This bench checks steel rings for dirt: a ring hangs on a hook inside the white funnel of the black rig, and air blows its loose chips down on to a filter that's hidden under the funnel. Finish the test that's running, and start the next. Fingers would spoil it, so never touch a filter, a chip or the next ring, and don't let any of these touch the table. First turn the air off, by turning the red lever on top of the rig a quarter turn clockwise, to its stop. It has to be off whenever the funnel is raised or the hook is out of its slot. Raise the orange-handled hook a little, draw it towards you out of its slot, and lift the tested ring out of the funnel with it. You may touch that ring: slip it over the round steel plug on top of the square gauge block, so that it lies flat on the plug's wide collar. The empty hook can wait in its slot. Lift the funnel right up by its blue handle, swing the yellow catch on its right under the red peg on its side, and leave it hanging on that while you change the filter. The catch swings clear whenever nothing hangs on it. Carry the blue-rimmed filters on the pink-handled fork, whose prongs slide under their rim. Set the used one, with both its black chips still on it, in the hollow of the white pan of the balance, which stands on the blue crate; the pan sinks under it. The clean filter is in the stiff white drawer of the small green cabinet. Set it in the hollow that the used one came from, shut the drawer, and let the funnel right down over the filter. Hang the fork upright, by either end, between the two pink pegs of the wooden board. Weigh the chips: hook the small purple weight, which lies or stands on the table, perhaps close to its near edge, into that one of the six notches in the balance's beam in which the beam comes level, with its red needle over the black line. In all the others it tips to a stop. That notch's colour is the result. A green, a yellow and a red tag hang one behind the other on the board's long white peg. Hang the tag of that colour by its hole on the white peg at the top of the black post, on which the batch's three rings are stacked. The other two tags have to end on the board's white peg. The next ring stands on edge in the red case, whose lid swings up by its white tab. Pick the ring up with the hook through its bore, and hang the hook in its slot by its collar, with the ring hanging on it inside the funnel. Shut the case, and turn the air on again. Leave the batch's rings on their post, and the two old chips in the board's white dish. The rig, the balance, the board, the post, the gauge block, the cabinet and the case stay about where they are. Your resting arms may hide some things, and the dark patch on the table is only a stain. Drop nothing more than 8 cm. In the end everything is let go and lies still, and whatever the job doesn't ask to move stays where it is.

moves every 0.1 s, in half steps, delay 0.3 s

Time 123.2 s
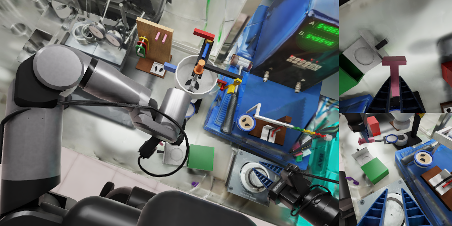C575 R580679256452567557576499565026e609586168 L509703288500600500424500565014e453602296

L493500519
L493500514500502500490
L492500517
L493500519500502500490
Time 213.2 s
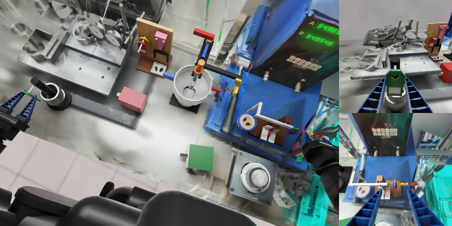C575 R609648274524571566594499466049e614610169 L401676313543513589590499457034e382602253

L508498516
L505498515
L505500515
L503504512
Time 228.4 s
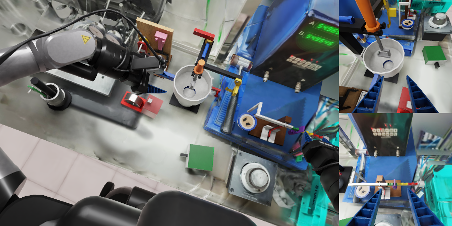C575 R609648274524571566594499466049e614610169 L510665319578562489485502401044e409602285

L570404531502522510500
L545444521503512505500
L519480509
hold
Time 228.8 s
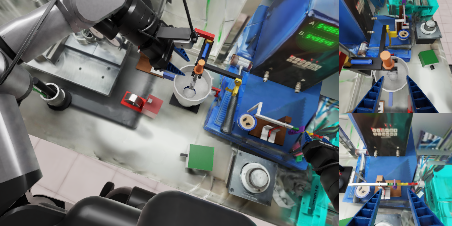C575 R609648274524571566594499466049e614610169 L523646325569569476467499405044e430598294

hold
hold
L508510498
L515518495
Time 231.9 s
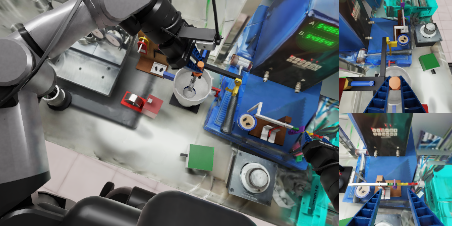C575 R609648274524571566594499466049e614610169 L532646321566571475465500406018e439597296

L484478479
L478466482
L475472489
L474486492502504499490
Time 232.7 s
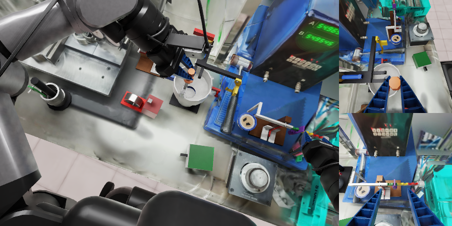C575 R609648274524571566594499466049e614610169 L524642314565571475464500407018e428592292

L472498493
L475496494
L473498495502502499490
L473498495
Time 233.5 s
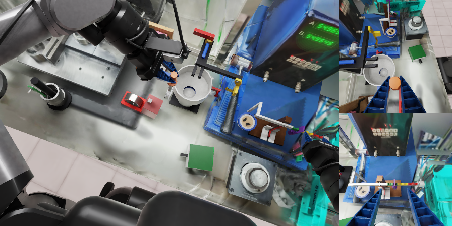C575 R609648274524571566594499466049e614610169 L513644313564572474462501407018e420592289

L473500495
L473500495
L475502494499502498490
L477504493
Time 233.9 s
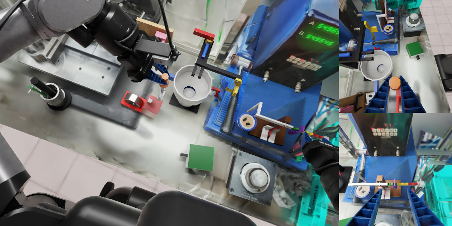C575 R609648274524571566594499466049e614610169 L506645312564573474461501408018e415592287

L477508493
L476508496
L476506496
L476506496500502500490
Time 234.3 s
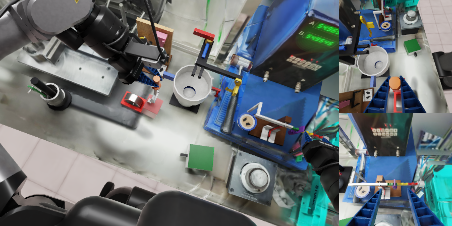C575 R609648274524571566594499466049e614610169 L501647310563572473460500408018e411592285

L476508496
L476510496
L476512496
L479514497
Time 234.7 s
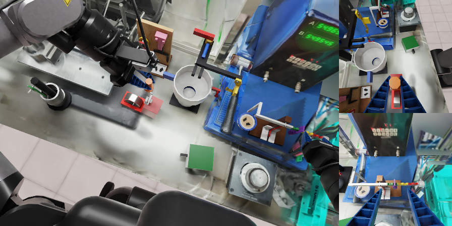C575 R609648274524571566594499466049e614610169 L496649310563572472459501409018e408592283

L479514497
L478514495
L479516497498500496490
L480516496
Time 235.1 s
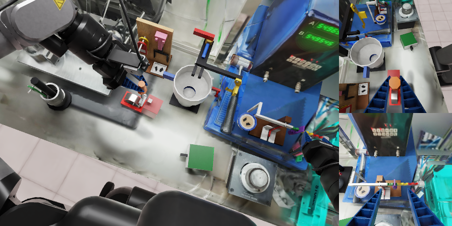C575 R609648274524571566594499466049e614610169 L491652309563573472459500409018e405593281

L479516497
L479514497
L479516497
L481516498
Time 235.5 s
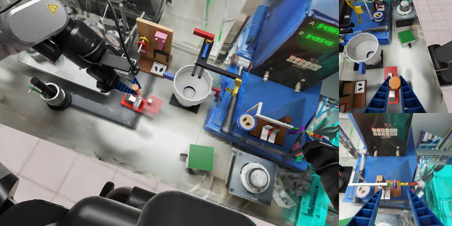C575 R609648274524571566594499466049e614610169 L486656308564572472459500409018e402594279

L480516496497498499490
L480516496
L479516497
L481516498499500498490
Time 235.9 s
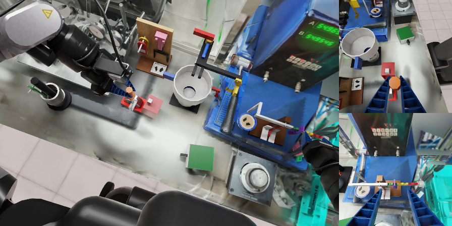C575 R609648274524571566594499466049e614610169 L482659307564572471459500409018e400594277

L483514497
L484512499
L487510500
L489510501
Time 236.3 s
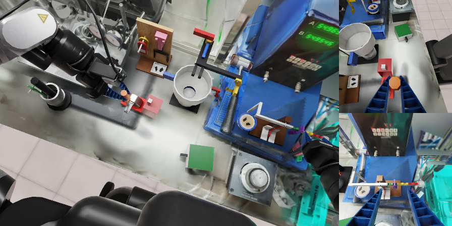C575 R609648274524571566594499466049e614610169 L478663306564571471458500409018e399595276

L492510502499500498490
L495510503
L496510502
L499508503
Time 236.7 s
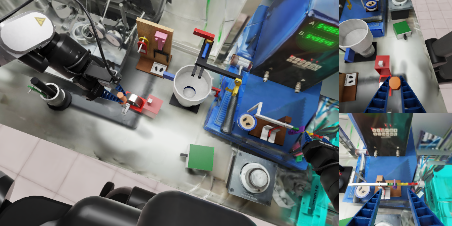C575 R609648274524571566594499466049e614610169 L475666306564571470458500409018e398596275

L502508504
L504508503
L504508503
L502506504
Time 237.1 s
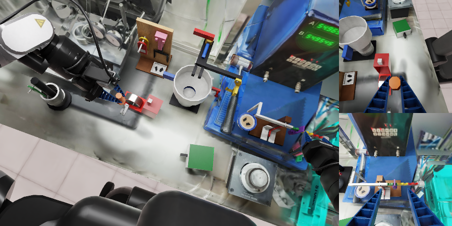C575 R609648274524571566594499466049e614610169 L474669306564571470458499409018e398596276

L502506504
L502506504
L504506503
L504504503
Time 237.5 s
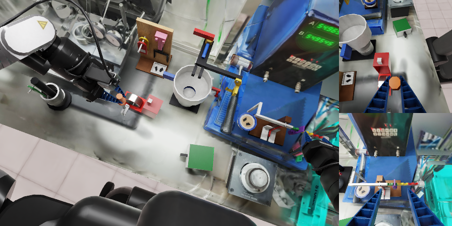C575 R609648274524571566594499466049e614610169 L474670306564571470458499409018e398597276

L502506504
L502506504
L502506504
L502506504
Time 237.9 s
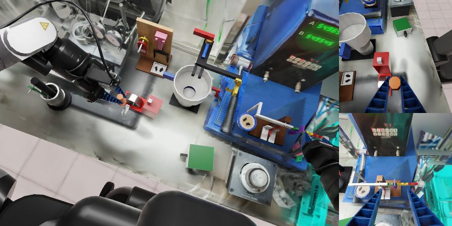C575 R609648274524571566594499466049e614610169 L474672307564571470458499409018e398598277

L502506504
hold
hold
hold
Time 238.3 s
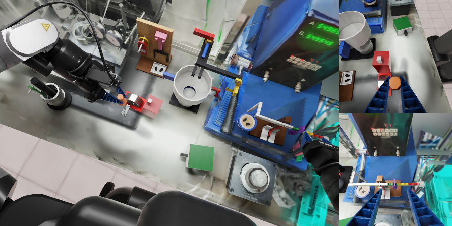C575 R609648274524571566594499466049e614610169 L474674307564570470458499409018e399599277

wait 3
L505502506
L509504514499500498490
L510504517
L510504517499502498490
L510502517
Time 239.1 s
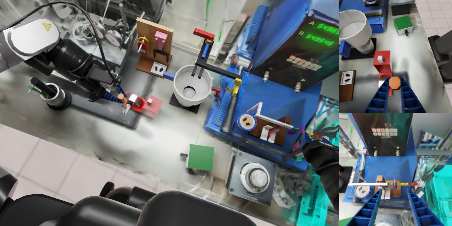C575 R609648274524571566594499466049e614610169 L475674308565570470459500409018e400600278

L510498517
L510496517
L511496519
L509496520
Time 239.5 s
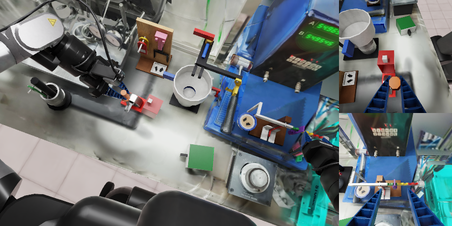C575 R609648274524571566594499466049e614610169 L477675312565570469458499409018e403602281

L509496520
L509496520
L511498519
L508490512
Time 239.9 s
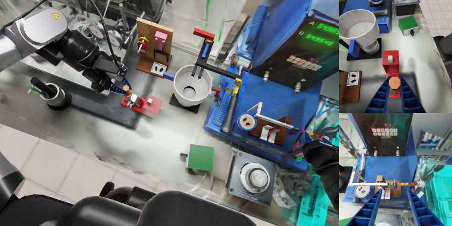C575 R609648274524571566594499466049e614610169 L478675315565569469458499409018e405603283

L504482503
L500480500
L500480500
L500474500
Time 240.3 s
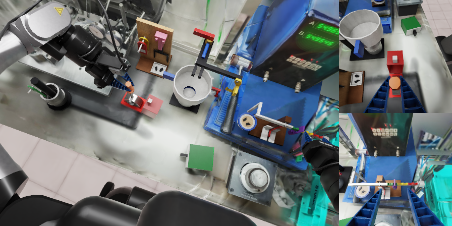C575 R609648274524571566594499466049e614610169 L480674318565569469458499409018e408604285

L500466500
L500460500
L503456501
L502454499
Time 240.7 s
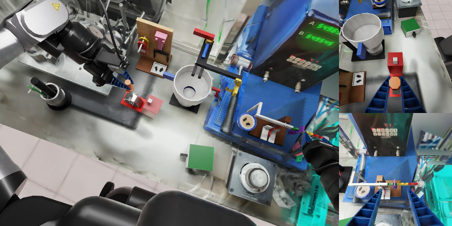C575 R609648274524571566594499466049e614610169 L480671318565570469458499409018e407602285

L504452498
L506444495502496499490
L509438491502494499490
L511436490501496497490
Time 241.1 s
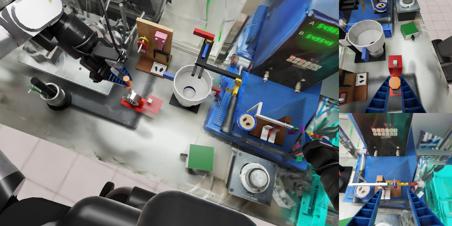C575 R609648274524571566594499466049e614610169 L480662318565570469458499409018e406599283

L512438488499496498490
L509438487500494500490
L510436489502494499490
L516438488
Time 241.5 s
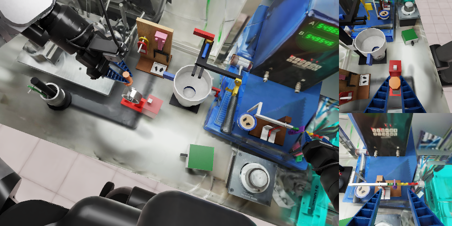C575 R609648274524571566594499466049e614610169 L481652316566569472462498407018e404595281

L521440488502496499490
L529446491
L534452493504498498490
L534464493
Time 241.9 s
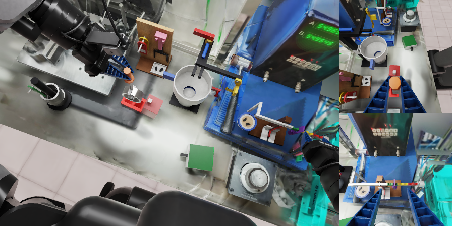C575 R609648274524571566594499466049e614610169 L484639313567570474467497406018e403590279

L531474495
L528480498
L528482498504500498490
L529484500
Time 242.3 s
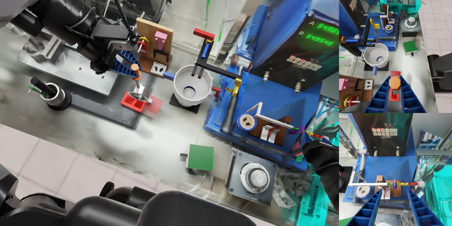C575 R609648274524571566594499466049e614610169 L490633312568570476468498405018e405588279

L530484497
L532486498504502498490
L531486501
L530488499
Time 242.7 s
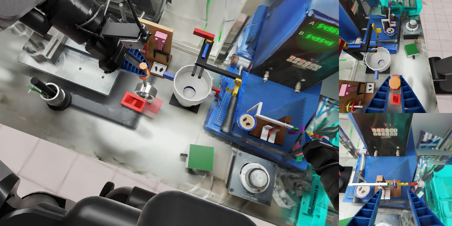C575 R609648274524571566594499466049e614610169 L495631312568570477469499405018e407587280

L531490501504500498490e515486504
L530490503e515486504
L529492500504502498490
L531494501
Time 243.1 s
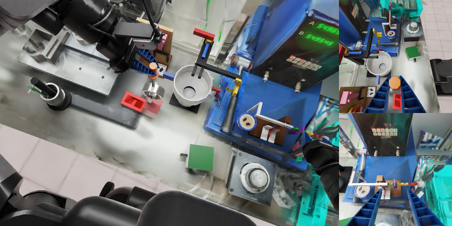C575 R609648274524571566594499466049e614610169 L502629312568570477468501405018e411587283

L529494502
L529494502504500498490
L530496503
L529496502504502498490
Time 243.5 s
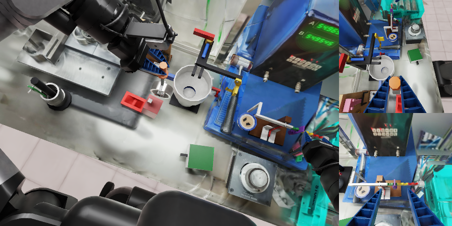C575 R609648274524571566594499466049e614610169 L508629312568569477467502406018e414585284

L529496502
L529494502
L529494502504502498490
L519494502
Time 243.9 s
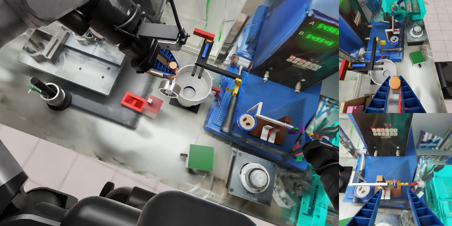C575 R609648274524571566594499466049e614610169 L513629312569569478467504406018e417585286

L517494503
L519494502
L521496501
L519496502504500498490
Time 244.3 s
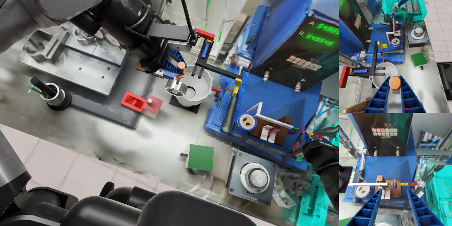C575 R609648274524571566594499466049e614610169 L518629313569569478466505406018e421585288

L517494503
L516494501
L514496502
L512496503
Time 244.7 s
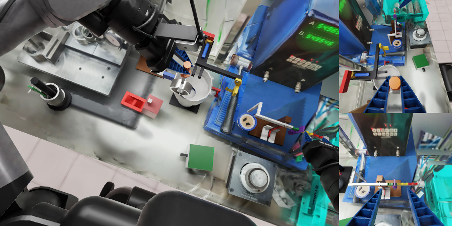C575 R609648274524571566594499466049e614610169 L521629313569569479466506406018e423585289

L512494501
L512494501502500499490
L512494501
L510496502
